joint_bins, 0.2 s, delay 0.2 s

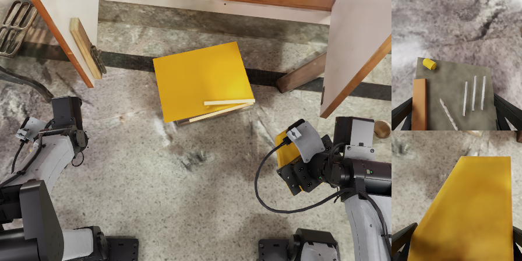R joints -7 53 49 -65 -17 -39, 199 -224 157, 38 25 -89, 58 -81 2, 90. L joints 9 86 40 -25 -35 -58, 265 392 54, 17 61 -77, 96 -29 -2, 84. Camera -5 2 872, 36 1 -93, 1 -100 -1

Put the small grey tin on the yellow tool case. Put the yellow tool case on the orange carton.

159 161 157 133 146 162 220 128 128 128 128 128 128 203
